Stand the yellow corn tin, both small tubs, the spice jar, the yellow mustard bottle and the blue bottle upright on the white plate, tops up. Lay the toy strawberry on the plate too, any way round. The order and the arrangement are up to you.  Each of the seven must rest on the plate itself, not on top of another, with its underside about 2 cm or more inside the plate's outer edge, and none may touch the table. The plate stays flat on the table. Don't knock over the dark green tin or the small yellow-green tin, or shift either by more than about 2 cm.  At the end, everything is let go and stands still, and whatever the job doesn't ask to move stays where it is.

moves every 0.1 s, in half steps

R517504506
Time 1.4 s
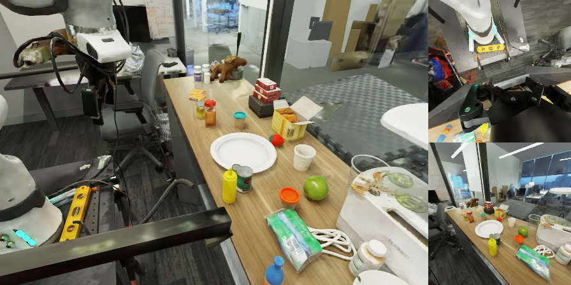C536 R431575377481598509496490599083e330495333

R535508512501498497500
R560514523500496496500
R580520529499494494500
R591520537497492495500
R598520540497492495500
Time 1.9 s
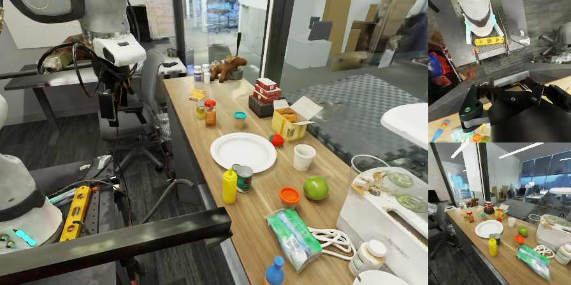C536 R438578379485598509495490599083e335492335

R602518542498490497500
R603518541498490497500
R603518541495490496500
R603518541495490496500
R603520541494490494500
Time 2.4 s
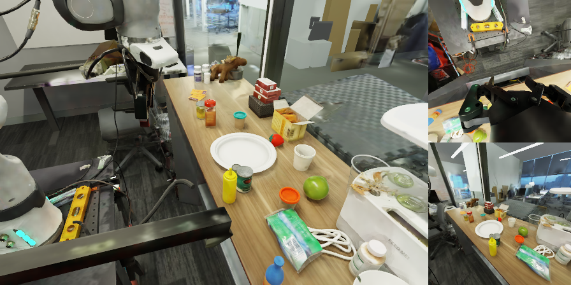C536 R454582385488599509491490599083e352485340

R605520540496490493500
R605520540496490493500
R605520540497490495500
R605520540497490495500
R606520542497490495500
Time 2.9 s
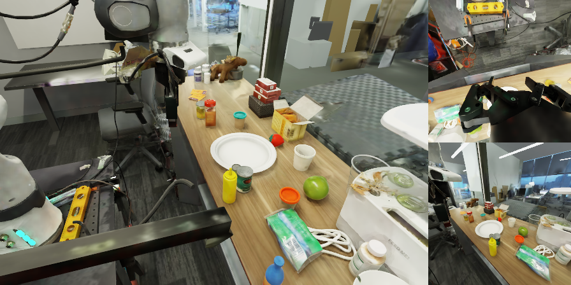C536 R472586392492599507487492599083e369482346

R606522542496490493500
R606522542498490492500
R606522542498490492500
R606522542498490492500
R608520541498490492500
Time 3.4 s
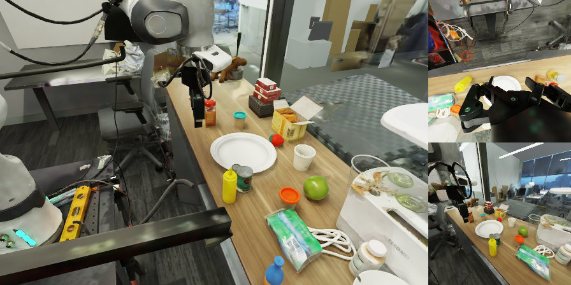C536 R487590397496600506483493598083e384483352

R608522541498490492500
R609522543498490492495
R609522543498492492495
R607522544498492492495
R607522544498492492500
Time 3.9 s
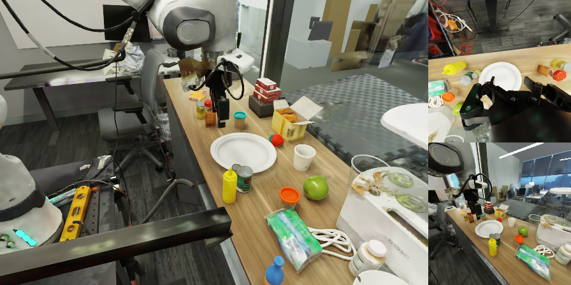C536 R503594403500600506479494598078e399487357

R609522543498490492500
R610522544498490492500
R610522544498490492500
R611524543497490490500
R611524543497490490500
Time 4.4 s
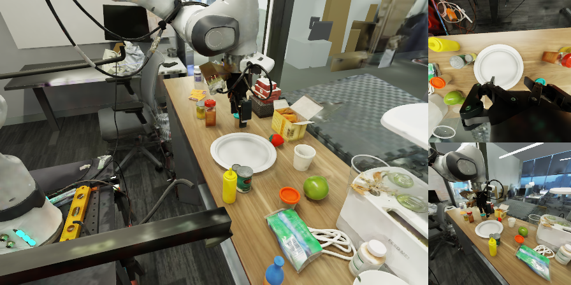C536 R518598409504600505476496597078e410493361

R611524543497492490500
R611522543498492492500
R611522543499492491500
R610522542498490492500
R607522539498490492500
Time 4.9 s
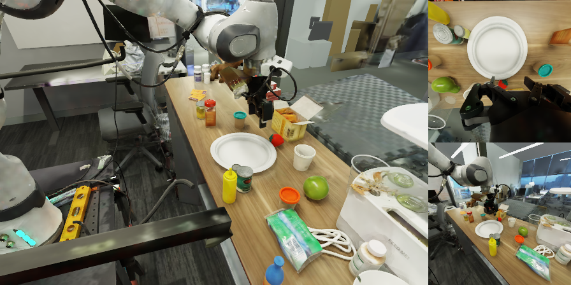C536 R534602415508600505472497596078e423502366

R584516532496492493500
R575514528497494495500
R565510524495494496500
R561506520495494496500
R554504517496494498500
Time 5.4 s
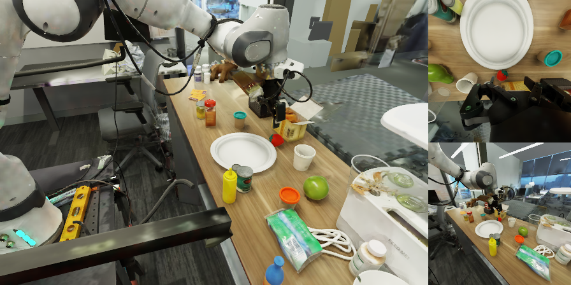C536 R546605420512599506469498595078e431512369

R542502512495494499500
R537502511495496499500
R533502509495496499500
R533502509
R532502507
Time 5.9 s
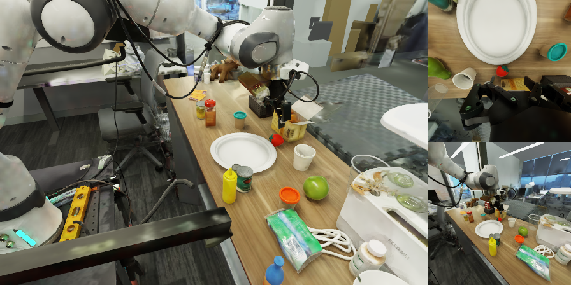C536 R551606422513599506469498595078e434516371

R532502507
R532502507
R526500505
R521498504
R515498503
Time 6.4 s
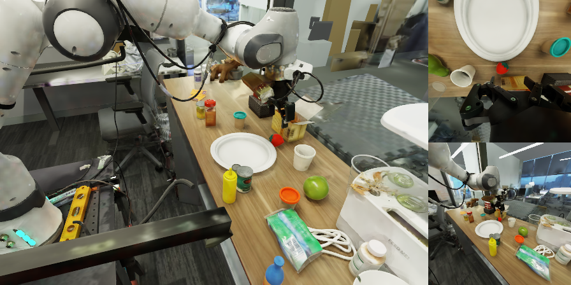C536 R554607423513599506469498595078e436520372

R512496500
R512496500
R509496499
R506496499
hold
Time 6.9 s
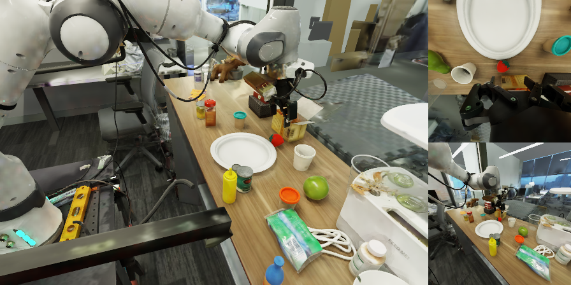C536 R555607423513599504467501594078e437522373

hold
hold
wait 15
R490508487500488500500
R485514474501474502500
R487532473502470499500
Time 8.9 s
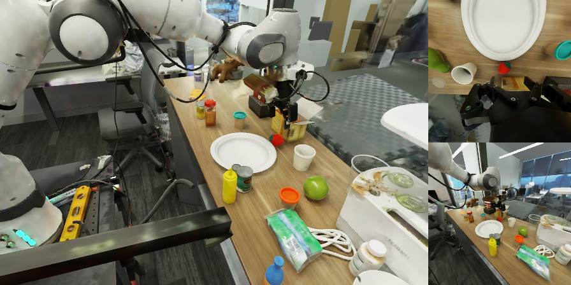C536 R554609421512599503461501592078e438522373

R492546479503470498500
R494560490505480497500
R494570501505488497500
R498564508505494497500
R503558512505496497500
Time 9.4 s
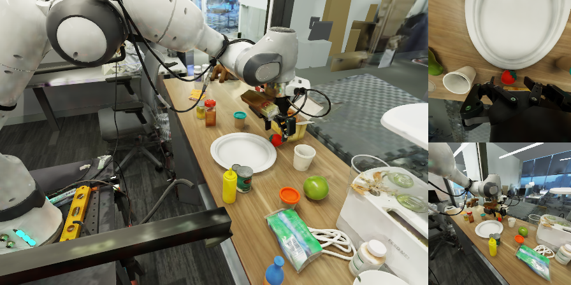C536 R552619418510599504452501588078e438522371

R509544511
R511534510
R512520509
R512512509
R511506507505500497494
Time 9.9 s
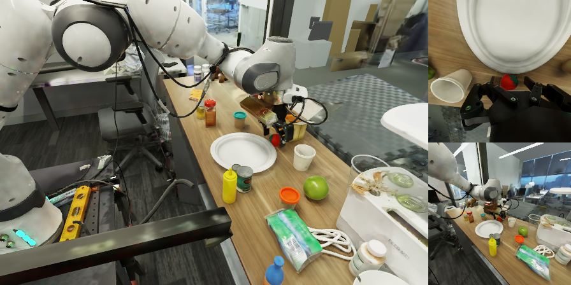C536 R552624418510599505452501587077e439524371

R511504507505500497494
R511504507505500497486
R511504507505500497491
R508504505503500498460
R505502504502500499460
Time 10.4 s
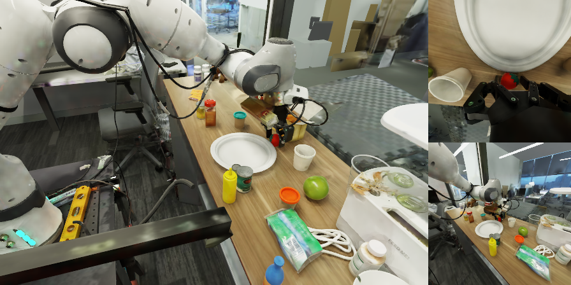C536 R553625419512599506452500588056e440524370

R502500503500500500460
R502498503500500500460
R501500502500500500460
R500500500500500500460
R500484500500500500460
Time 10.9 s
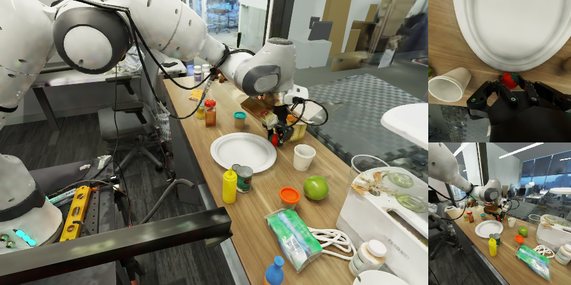C536 R553625419512599507452500587043e440524370

R500468500
R500438500
R499410498
R491404496
R484410493
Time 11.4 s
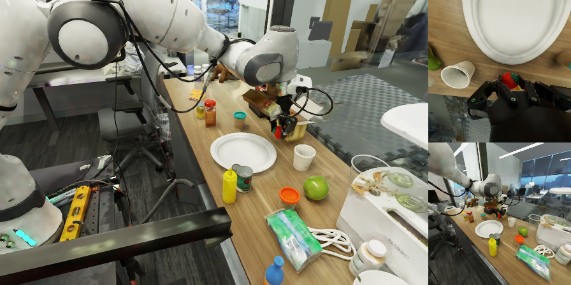C536 R555615420514599507452500587043e439522370

R482438492
R483464494499500505490
R483484494499500505490
R484494496499500505490
R485494495499500505490
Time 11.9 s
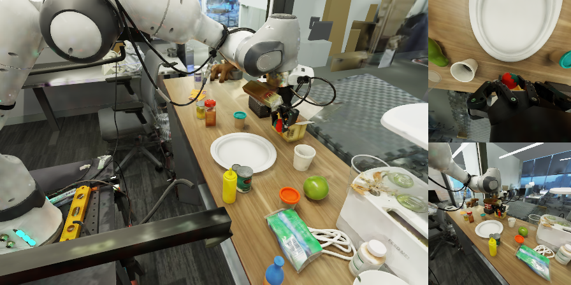C536 R555610420514599507451501587043e437519370

R485494495499500505490
R486494496
R489492497
R493492500
R495494499
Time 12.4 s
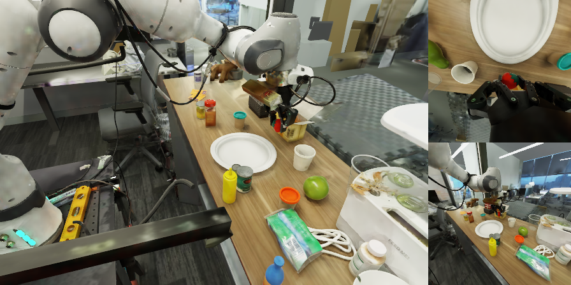C536 R553610419512599507451500587043e437519369

R497498499
hold
hold
hold
hold
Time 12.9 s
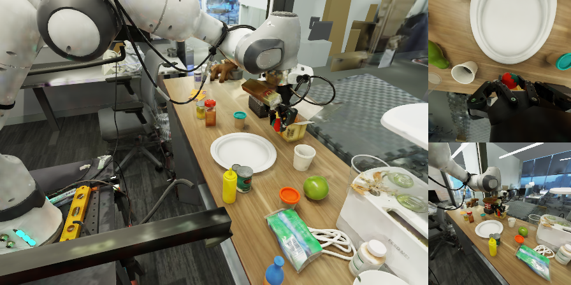C536 R553609419512599507451500587043e436518369

hold
hold
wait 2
R485504490500512500490
R468508482500522500490
R448516470499538498490
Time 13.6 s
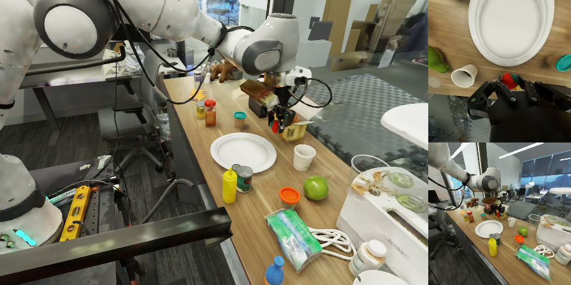C536 R551610418511599507454499589043e436517369

R431518462499550498490
R417520458498556497490
R409520456498558497490
R406520455498560497490
R410518458498558497490
